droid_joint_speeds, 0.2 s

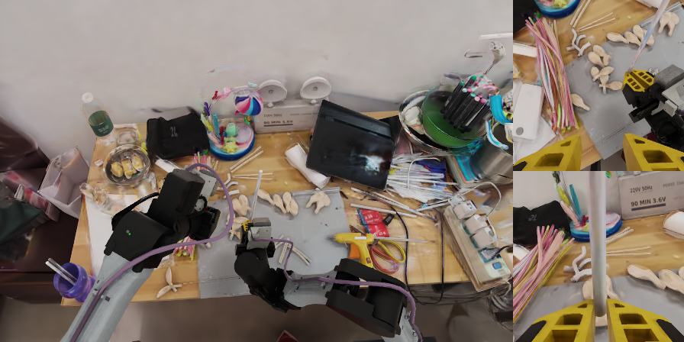R joints 63 118 56 41 56 27, 335 42 108, 98 8 -20, 5 -99 -15, 7. L joints -32 80 98 -72 -4 -7, 282 144 321, 52 -26 -81, -42 -91 2, 29. Camera -49 50 1061, 50 -3 -87, -6 -100 0

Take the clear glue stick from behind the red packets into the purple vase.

[0.07, 0.20, -0.02, 0.60, -0.06, -0.59, 1.00, -0.17, 0.16, 0.13, 0.00, -0.09, -0.12, 0.68]
